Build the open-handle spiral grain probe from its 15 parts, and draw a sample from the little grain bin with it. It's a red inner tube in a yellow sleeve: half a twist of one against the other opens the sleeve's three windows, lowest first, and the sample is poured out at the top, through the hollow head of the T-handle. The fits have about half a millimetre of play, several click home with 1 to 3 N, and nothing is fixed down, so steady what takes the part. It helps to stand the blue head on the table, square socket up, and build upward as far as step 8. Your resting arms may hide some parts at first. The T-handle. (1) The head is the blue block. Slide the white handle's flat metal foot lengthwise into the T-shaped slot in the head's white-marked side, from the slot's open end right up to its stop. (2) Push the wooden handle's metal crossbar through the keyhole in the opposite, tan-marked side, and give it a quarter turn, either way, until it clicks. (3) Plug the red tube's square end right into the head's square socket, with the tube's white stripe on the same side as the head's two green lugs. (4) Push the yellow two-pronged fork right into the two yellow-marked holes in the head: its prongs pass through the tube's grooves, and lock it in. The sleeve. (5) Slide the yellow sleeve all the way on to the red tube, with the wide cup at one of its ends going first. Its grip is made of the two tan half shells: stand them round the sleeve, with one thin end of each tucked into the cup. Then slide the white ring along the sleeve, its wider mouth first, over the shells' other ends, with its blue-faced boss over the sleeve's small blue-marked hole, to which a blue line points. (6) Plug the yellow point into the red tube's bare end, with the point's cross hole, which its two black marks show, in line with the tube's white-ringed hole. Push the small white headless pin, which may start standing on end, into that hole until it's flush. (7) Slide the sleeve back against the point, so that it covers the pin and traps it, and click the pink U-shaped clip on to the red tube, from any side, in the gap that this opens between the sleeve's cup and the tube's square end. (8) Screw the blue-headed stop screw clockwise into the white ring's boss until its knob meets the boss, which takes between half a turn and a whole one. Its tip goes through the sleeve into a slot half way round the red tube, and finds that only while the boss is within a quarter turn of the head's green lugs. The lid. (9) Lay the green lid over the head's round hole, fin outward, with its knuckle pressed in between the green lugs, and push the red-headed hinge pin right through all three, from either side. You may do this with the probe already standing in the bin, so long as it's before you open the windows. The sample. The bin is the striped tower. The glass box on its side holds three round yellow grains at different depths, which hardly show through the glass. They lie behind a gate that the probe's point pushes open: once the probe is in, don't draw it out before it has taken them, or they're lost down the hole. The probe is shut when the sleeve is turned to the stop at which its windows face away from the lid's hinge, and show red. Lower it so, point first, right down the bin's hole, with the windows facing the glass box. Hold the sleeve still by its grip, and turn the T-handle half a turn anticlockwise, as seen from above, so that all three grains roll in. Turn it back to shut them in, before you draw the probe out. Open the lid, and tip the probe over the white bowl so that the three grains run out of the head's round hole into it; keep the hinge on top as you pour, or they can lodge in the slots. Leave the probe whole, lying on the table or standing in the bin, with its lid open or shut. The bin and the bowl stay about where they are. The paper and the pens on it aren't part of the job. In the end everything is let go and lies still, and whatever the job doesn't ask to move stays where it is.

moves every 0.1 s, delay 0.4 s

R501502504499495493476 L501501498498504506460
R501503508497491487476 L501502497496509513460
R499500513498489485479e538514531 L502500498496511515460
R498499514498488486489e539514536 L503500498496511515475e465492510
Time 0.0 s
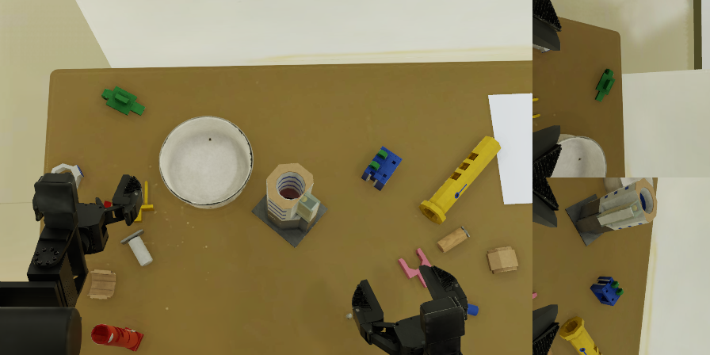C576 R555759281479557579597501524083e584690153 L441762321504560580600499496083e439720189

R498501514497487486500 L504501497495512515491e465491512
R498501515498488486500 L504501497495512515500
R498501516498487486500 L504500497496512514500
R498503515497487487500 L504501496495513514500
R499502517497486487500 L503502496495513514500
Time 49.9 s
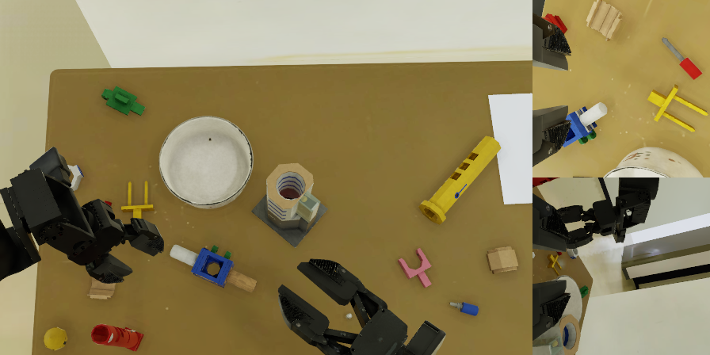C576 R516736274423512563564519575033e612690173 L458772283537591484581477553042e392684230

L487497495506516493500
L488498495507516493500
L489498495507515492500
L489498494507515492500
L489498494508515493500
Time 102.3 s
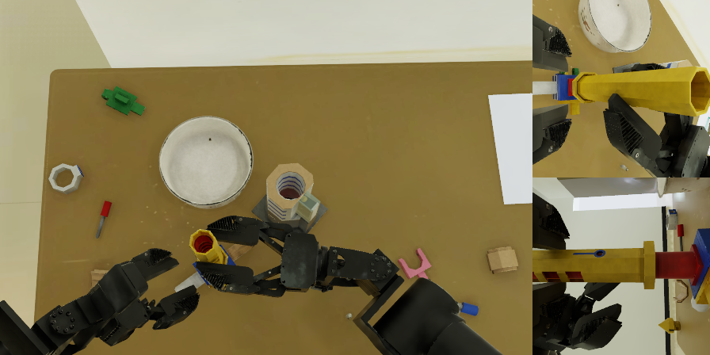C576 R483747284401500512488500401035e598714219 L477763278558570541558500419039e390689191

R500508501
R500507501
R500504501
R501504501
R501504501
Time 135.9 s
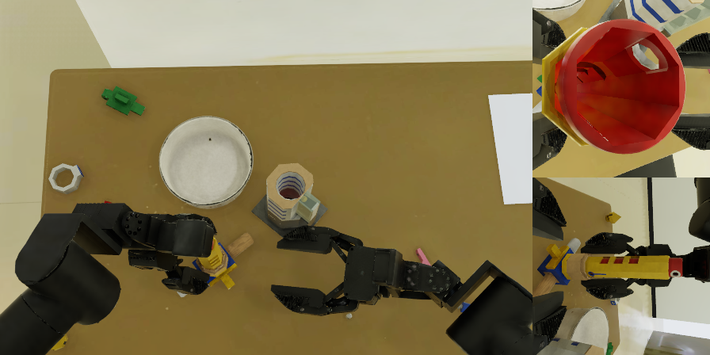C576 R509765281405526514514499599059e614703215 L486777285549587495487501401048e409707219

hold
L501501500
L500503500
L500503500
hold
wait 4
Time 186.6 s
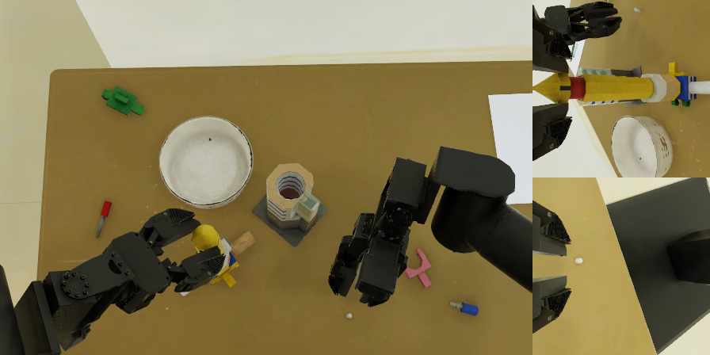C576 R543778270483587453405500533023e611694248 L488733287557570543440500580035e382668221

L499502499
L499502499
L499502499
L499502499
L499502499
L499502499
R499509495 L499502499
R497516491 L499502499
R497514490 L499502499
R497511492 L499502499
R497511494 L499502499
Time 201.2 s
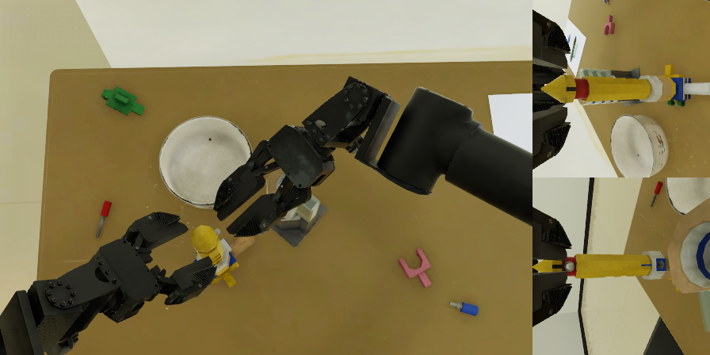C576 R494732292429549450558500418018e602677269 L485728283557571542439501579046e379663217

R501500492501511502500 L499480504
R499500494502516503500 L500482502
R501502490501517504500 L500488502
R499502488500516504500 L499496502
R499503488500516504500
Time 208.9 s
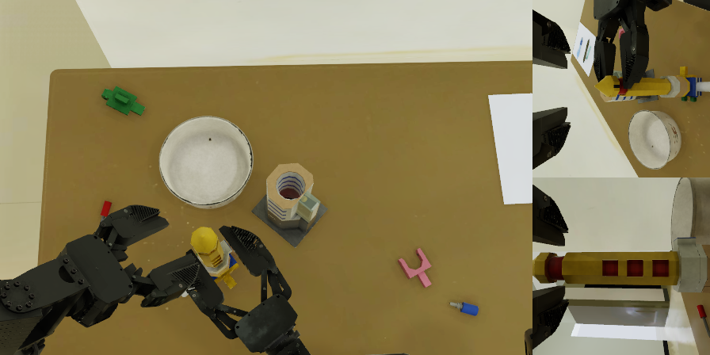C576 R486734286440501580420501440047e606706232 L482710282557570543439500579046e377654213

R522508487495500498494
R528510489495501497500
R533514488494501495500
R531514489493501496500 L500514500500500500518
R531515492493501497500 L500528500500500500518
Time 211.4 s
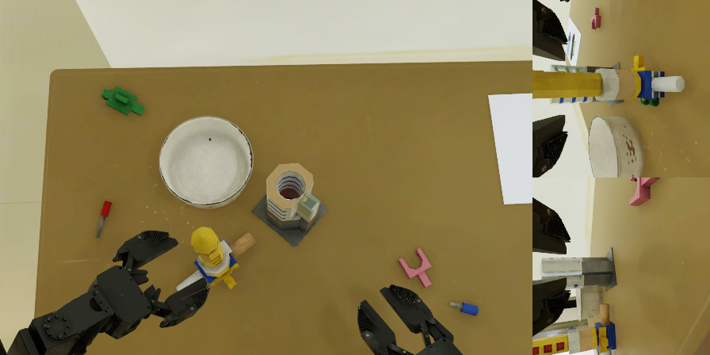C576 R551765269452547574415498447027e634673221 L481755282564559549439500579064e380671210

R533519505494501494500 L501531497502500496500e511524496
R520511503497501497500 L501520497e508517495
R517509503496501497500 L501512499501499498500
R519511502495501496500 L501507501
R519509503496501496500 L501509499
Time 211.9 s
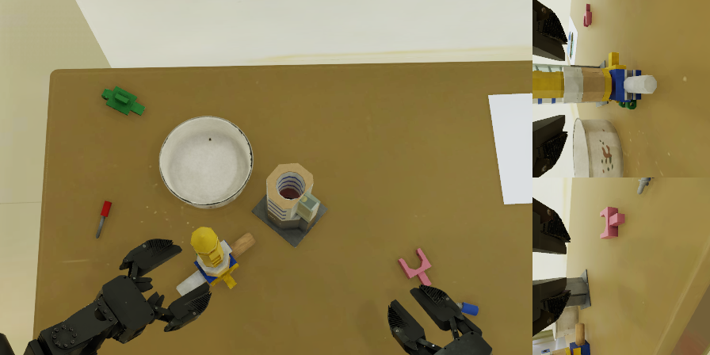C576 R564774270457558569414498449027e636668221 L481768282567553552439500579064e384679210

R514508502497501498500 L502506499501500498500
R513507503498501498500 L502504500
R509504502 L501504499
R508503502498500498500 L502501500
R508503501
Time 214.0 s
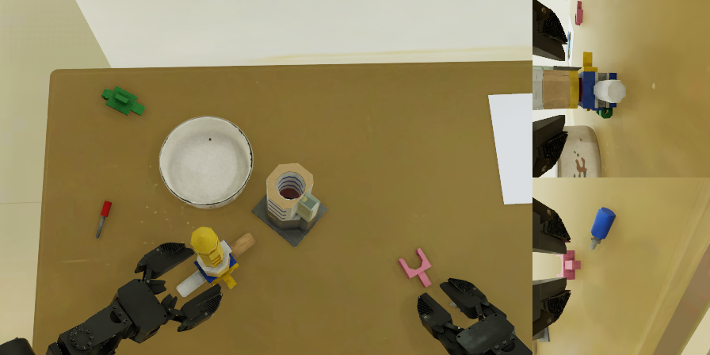C576 R578787274466571562412500452027e636667222 L485779283569550553439501579064e390690211

R498503503 L502502504
R498505504 L502502505
R497505505 L504502506
R499503503 L502502505
R499502502 L501501504
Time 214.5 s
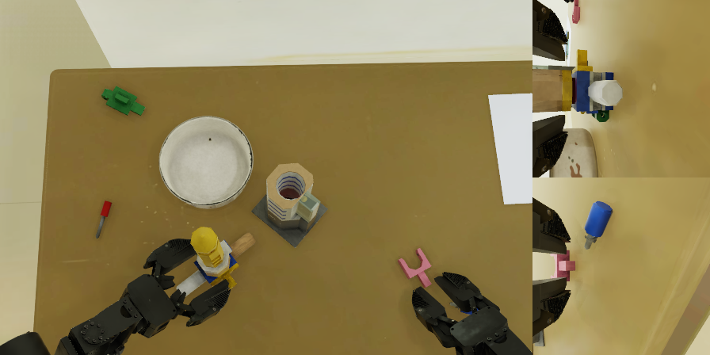C576 R577790277466571562412500452027e635670223 L488781285569550553439501579064e392693212

R500503502 L500501503
R499502501 L500500503
L500500502
R500500500500500500473 L499499502500499501460
R500500500500500500473 L499499502500499501460
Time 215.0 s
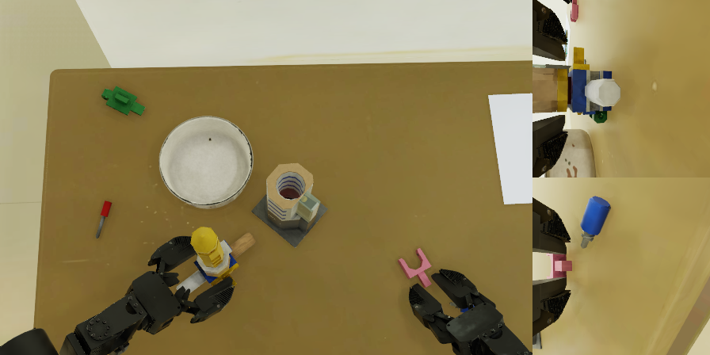C576 R576791278466571562412500452027e634671224 L490782287569550553439501579064e394694213

R500500500500500500482 L499499502500500500460
R500500500500500500489 L499499502500500500460
R500500500500500500489 L499499502500499500460
R500500500500500500489 L499499502500499500460
L499499502
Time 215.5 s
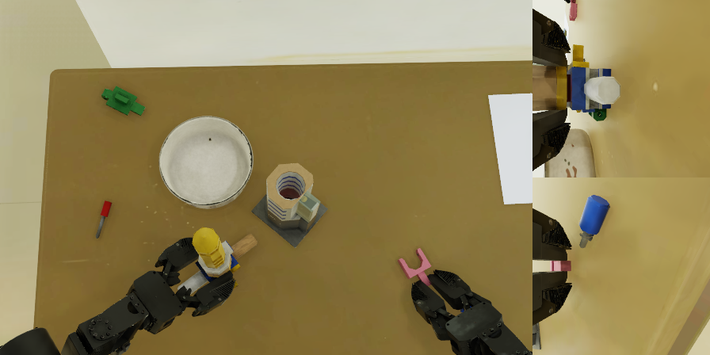C576 R576792279466571562412500452012e634672224 L490782287568550553438501579048e394695213

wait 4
R499486500 L500487501500501500490
R498472500 L500474501500502500490
R491465501 L501473502500506499490
R482466501 L501479501499509498490
R483475501 L500485503499507499490
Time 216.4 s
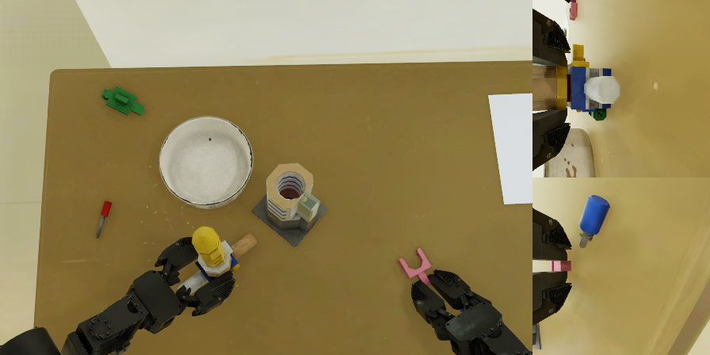C576 R576791278466571562412500452012e635671224 L490782287568551553438501579048e393694213

R479479500499498500490 L501487504499508499490
R474479499499497499490 L502488502498511498490
R470476502500497501490 L500489504498511498490
R469479501498494501490 L499489505498511498490
R468482500496491500490 L500488504498513498490
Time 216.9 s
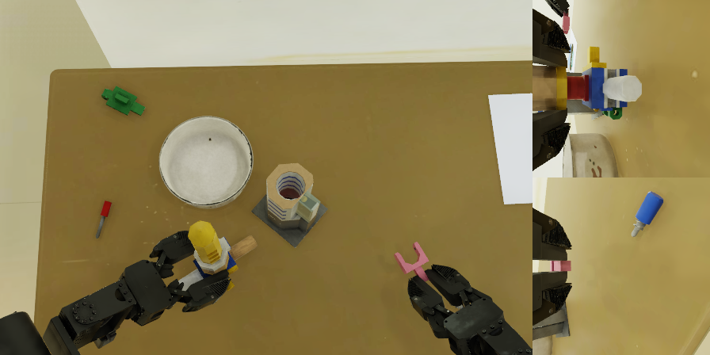C576 R571777279466571561413500451012e637661223 L490773286574551543448504585048e389688215

R474484502498492500490 L501489504499510498490
R472486503497489500490 L501488505499511498490
R468488500494485499490 L502488502497515497490
R476488504498490500490 L501490506499509497490
R476490504498490501490 L501490506499509497490
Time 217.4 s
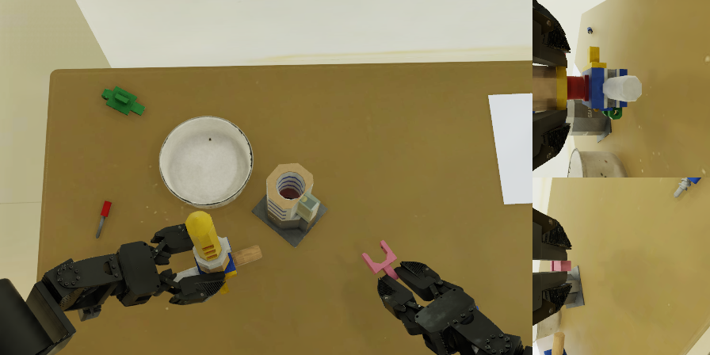C576 R556768279460574554418498443012e638658224 L490769286583551523468511594048e389686219

R470494499495485500490 L502489500497515496490
R476491505499490501490 L502490505499510497490
R477492505499490501490 L501491505499509497490
R470495499495486501490 L501491500497513496490
R475493505498490501490 L502492504499509497490
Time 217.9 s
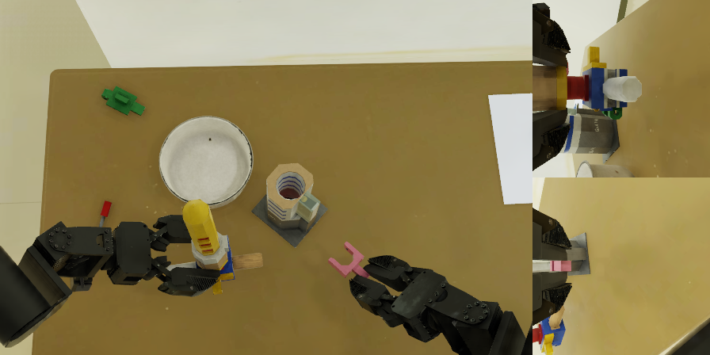C576 R543764278451579537432492427012e637660228 L490765285588548501490517598048e392686225

R477495506499490501490 L502492504499509497490
R471497502496486501490e485523517 L501492500498512496490
R476495505498490502490e487520513 L502493503499508497490
R478495507499492502490 L502495503500505498490
R476499502497490501490 L501496501500505498490
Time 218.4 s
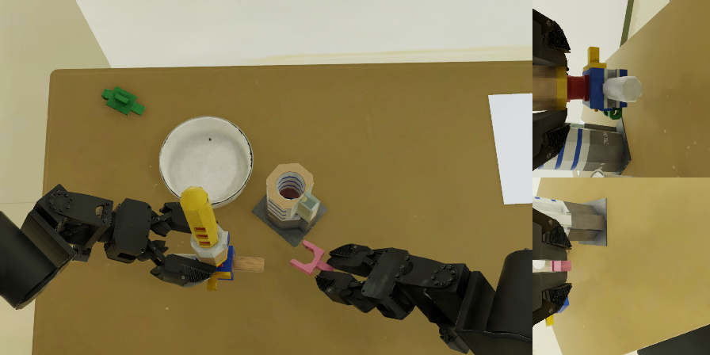C576 R530761279443579522449486415012e633667236 L490761285588543482509521597048e397688233

R473496504498490502490 L502496501499504498490
R488498505499495501490 L501498501
R491500503499497501490 L501498501
R489501501499496500490 L501498500
R487500501499496501490 L501498500
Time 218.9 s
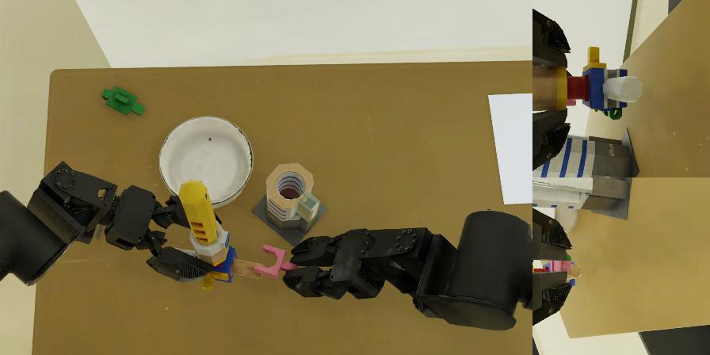C576 R516759279437578505468480407012e625676245 L490759285587539470522523595048e402690238

R491500502500497501490 L501498500
R493501502500498500490 L501498500
R493500500499498500490 L502497500
R494500501 L502497500
R494501501 L501498500
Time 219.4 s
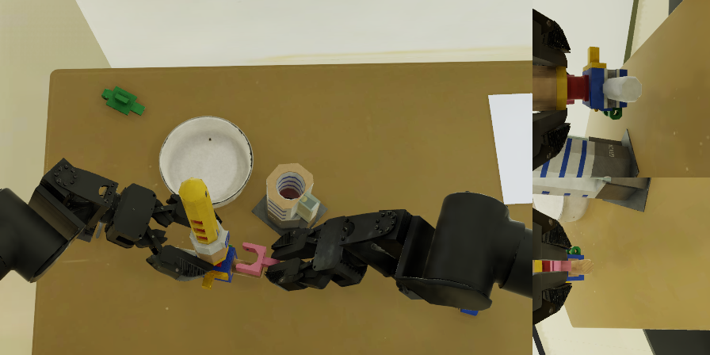C576 R510759281435576499476478406012e621679250 L490759286587539469523524594048e402690239

R494501501500499500490
R496501500
hold
hold
hold
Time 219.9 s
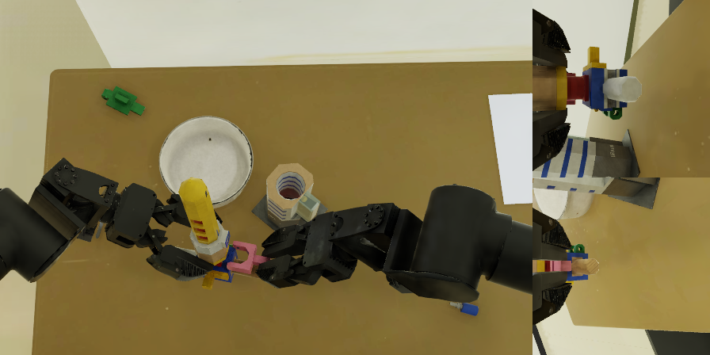C576 R506759281435576497478477405012e618681252 L490759286587538469523523594048e402690239

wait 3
R498501501
R496501501
R496501501
R497501501499500501490
R498500501
hold
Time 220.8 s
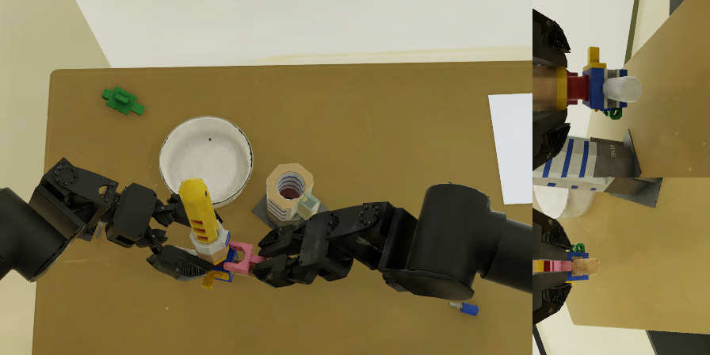C576 R505759282435576496478477405012e617682253 L491759286587538469523523594048e402690239

hold
hold
hold
hold
R498499499
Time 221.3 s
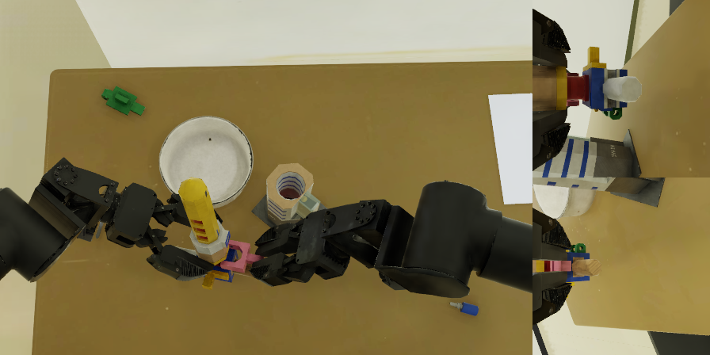C576 R504760282435576496479476405012e616682253 L491759286587538469523523594048e402690239

R498499499
R497500500
R496500501
R495501501
R495501502
R497501501
R496501501
R495501501
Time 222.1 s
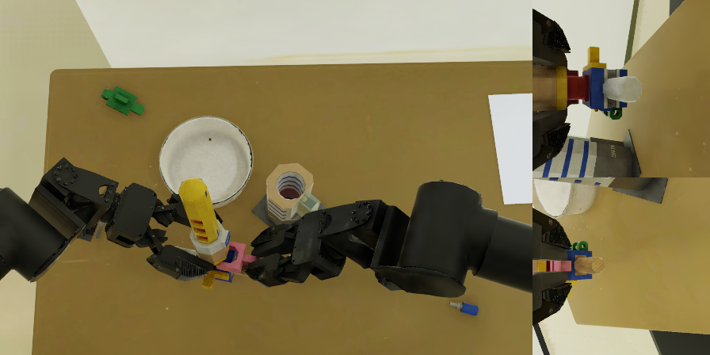C576 R502759282434575496479476405012e615683254 L491759286587538469523523594048e402690239

R495500501
R495501502
R494501502
R494500501
R495500501
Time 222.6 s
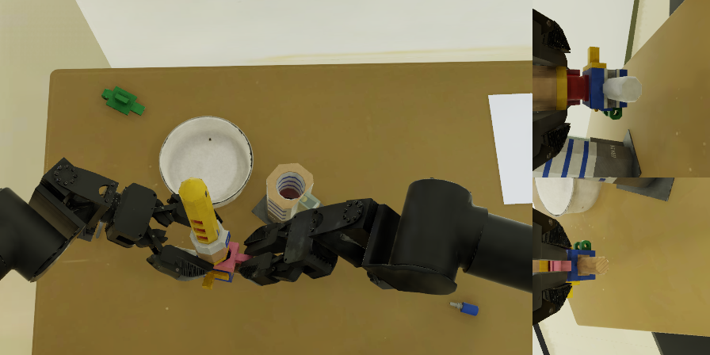C576 R499760282434575496479476405012e613684255 L491759286587538469524523594048e402690239

R494501501
R496501501
R497500501
R496500501
R496500501
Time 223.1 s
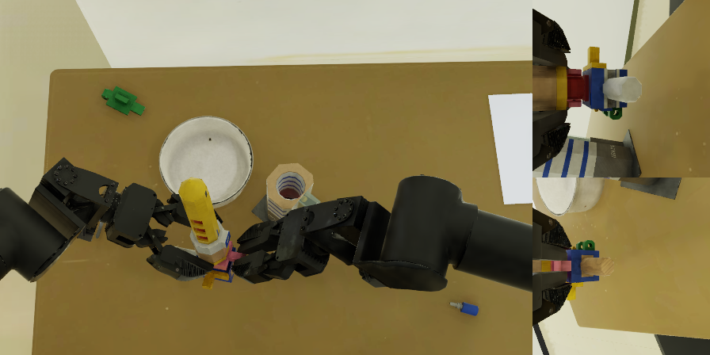C576 R497760283434575496479476405012e610686257 L491759286587538469524523594048e402690239

R497499501
R498499500 L502499500
R498499500 L502499500
R498499500 L502499500
R498499500 L502499499
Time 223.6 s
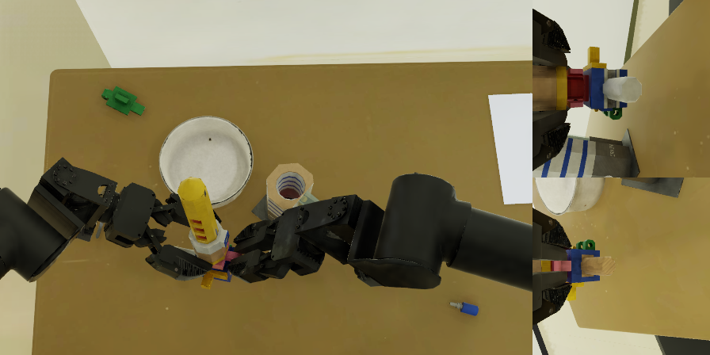C576 R495761283435576495479476405012e609686258 L490759286587539469523523594048e402690239

R498499500 L502499499
R498499500 L502499499
R499499500 L502499499
R499500500 L502499499
R499500500500500500514 L502499499
R499500500500500500513 L502499499
R499500500500500500511 L502499499
R501500501500500500505
L498501500
hold
R502501501
R502501501
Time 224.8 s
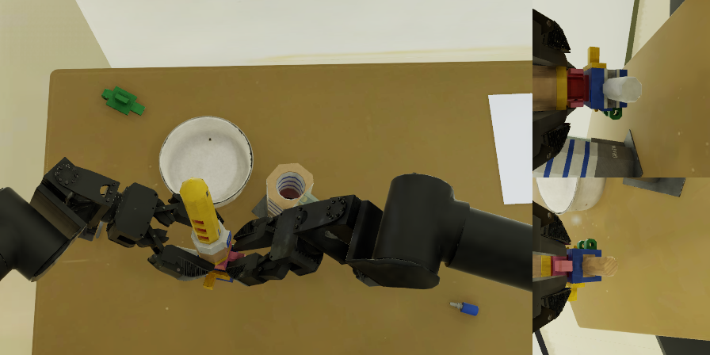C576 R495761283435576495479476405023e609686258 L491758286587538469524523594048e402690239

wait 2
R510490500500501500500 L501499498496494502490
R519479501499502500500 L502498496491487504490
R523479502496506500510 L503496492489485504490
R522484501494509500510 L504495491489485503490
R524492499491512499507 L504494491490485502490
R524495498489515499500 L503494492490485502490
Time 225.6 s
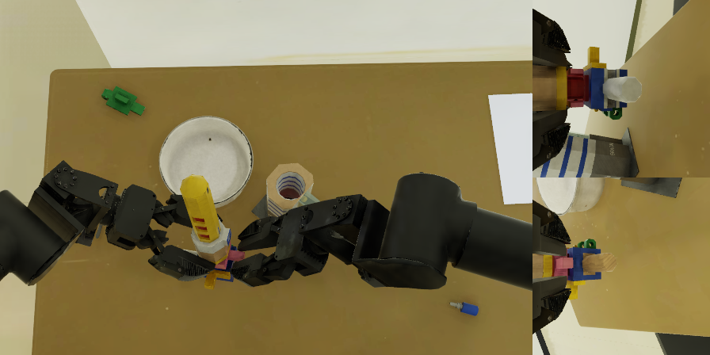C576 R498758283435576495478475406024e611685256 L491759286588539474516528595048e400689237

R525497498489516499500 L503494491489485501490
R525498498489515499500 L504493491489485500490
R525500497489515500500 L504494491489485499490
R526502498489516500500 L504495491489485499490
R527504497489515499500 L503496492490486499490
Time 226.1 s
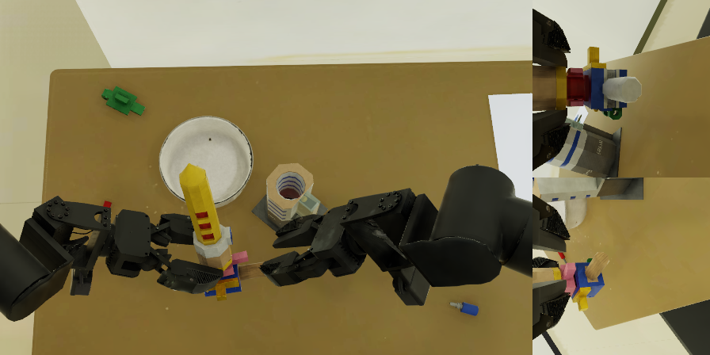C576 R510752283434575498458461418032e621678250 L492757283591541492486546588048e391684228

R526504497489515499500 L503495493490487498490
R527505497488516500500 L503496495493490498490
R527506496488516500500 L502497496495493499490
R527507496489515500500 L501498498498497499490
R527508495489515500500 L501498500
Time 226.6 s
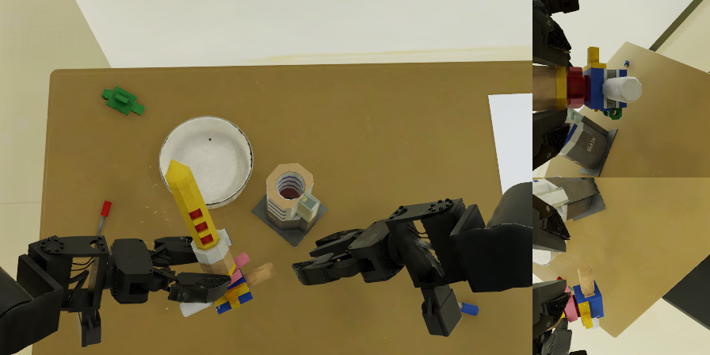C576 R523752281434575501439446442032e629672241 L494754279590541510464562570048e387681220

R528509494488515500500
R528510493487515500500
R528511494488515500500
R528511494488516500500
R527511493488516501500
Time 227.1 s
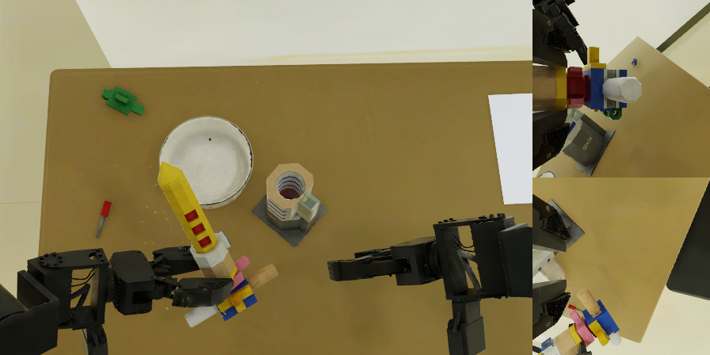C576 R537755279433574504428436474032e634663233 L494754278590541515459566563048e385680218

R527512493488515501500
R528513493487515500500
R528513494488515501500
R527513494488515501500
R527514493487515501500
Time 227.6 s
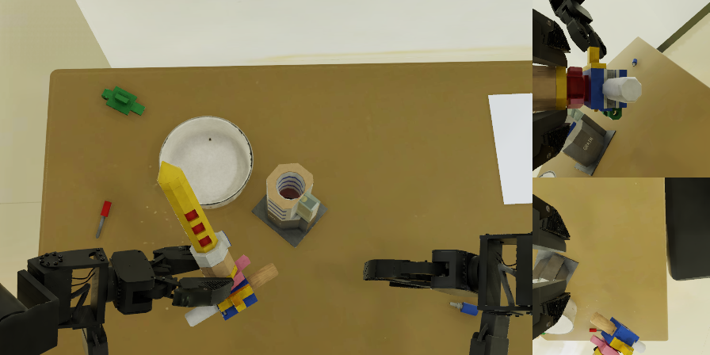C576 R550759276432573507427432510032e637656228 L494754278590541515459566563048e385680218

R526513493488515501500
R527513492488515501500
R526513492487515501500
R526513492487515501500
R525513493488514502500
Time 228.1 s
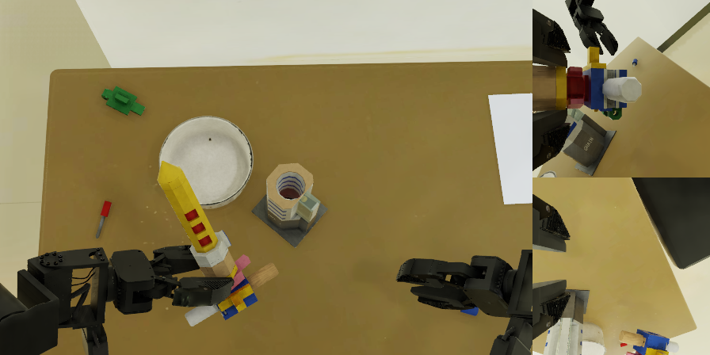C576 R563765274432573510438436544033e638654226 L494754278590541515459566563048e385680218

R525513492488514502500
R523513493487515502500
R522513492487515502500
R522513493488514502500
R521512492488514503500
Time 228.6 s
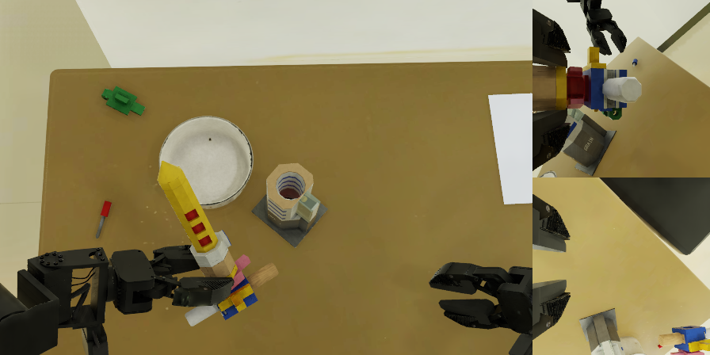C576 R576771271432572513457446572033e638654224 L494754278590541515459566563048e385680218

R520511493487515503500
R521512492487514502500
R519511493488514503500
R518510493488514503500
R511507494493508502500
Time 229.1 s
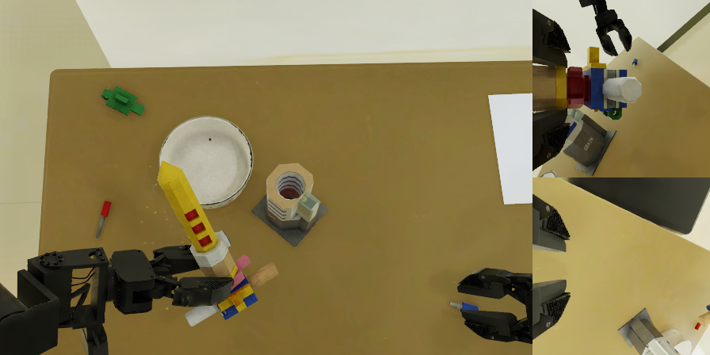C576 R587776268432572516483463591033e638657224 L494754278590541515459566563048e385680218

R509505495493507502500
R508504496491510503500
R509505495493508502500
R507505495494507502500
R505504496494507502500
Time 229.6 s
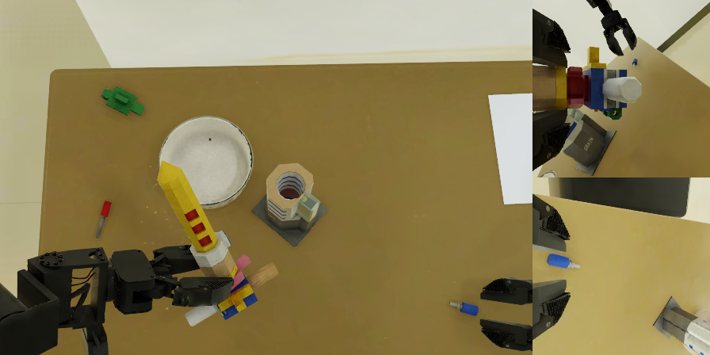C576 R596780266432571518506480598033e637661223 L494754278590541515459566563048e385680218

R505503495494506502500
R505503496494506502500
R503503497497503501500
R502503497497503501500
R502502498496505501500
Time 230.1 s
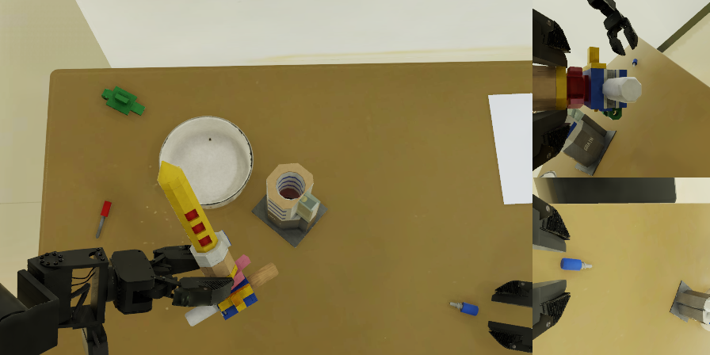C576 R600782265432571520521493598033e637663223 L494754278590541515459566563048e385680218

R502502498497503501500
R499500497
hold
R498500499
R498500499
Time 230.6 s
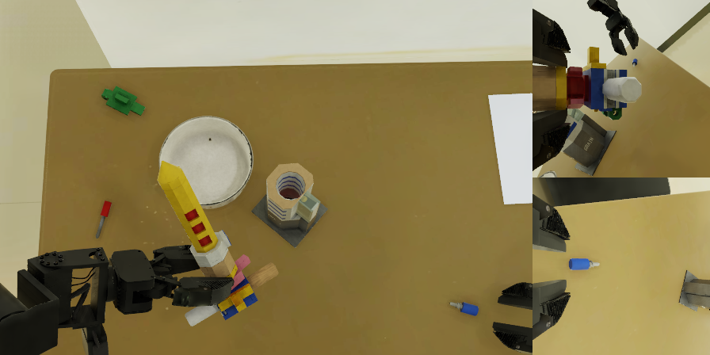C576 R603783264433571521529500596033e637664222 L494754278590541515459566563048e385680218

R498500499
R497500499
R497500499
R498500499
R498500500
hold
R498500500
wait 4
R492507502
R487512503
R488510504
R492508504
R492508504
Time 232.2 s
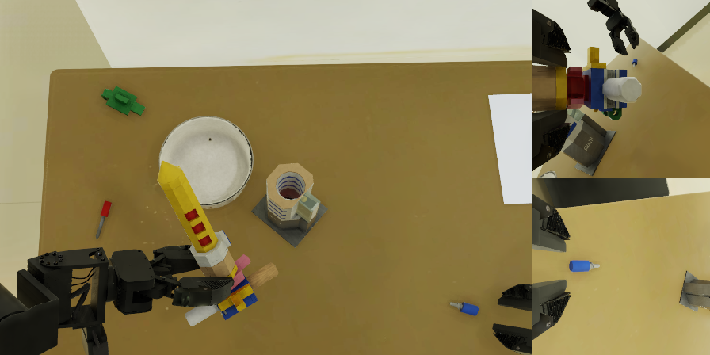C576 R602784264432571520529500596033e637664222 L494754278590541515459566563048e385680218

R493507503
R495506503
R498504502
R498503502
R498504503
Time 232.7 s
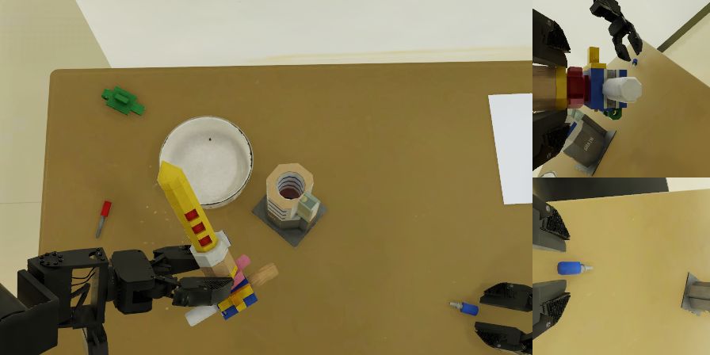C576 R597788265432570520529501596033e635669223 L494754278590541515459566563048e385680218

R496505503
R498504503
R499502502
R499502502
R499501501
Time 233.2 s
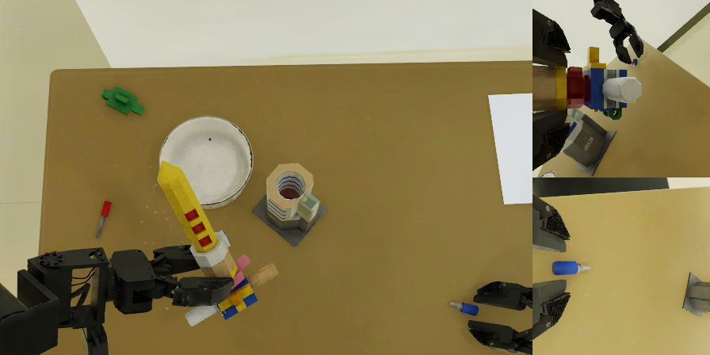C576 R595791266432570520529501596033e635670223 L494754278590541515459566563048e385680218

hold
R500500501501500500468
R500500501500500500468
R500501500500500500477
R501501501500500499485
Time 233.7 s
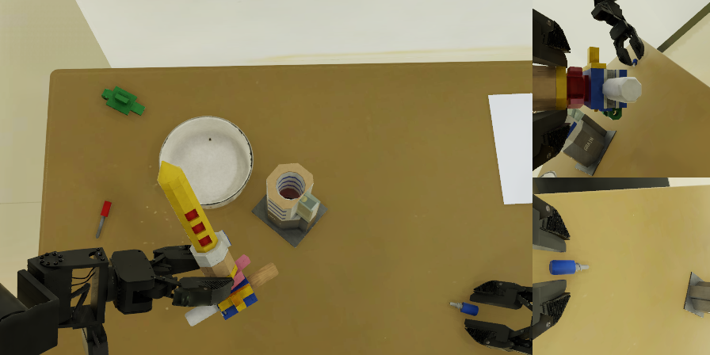C576 R594792266432571520529501596033e635671223 L494754278590541515459566563048e385680218

R501501501500500499485
R501501500500500499485
hold
R502501500
R502501500
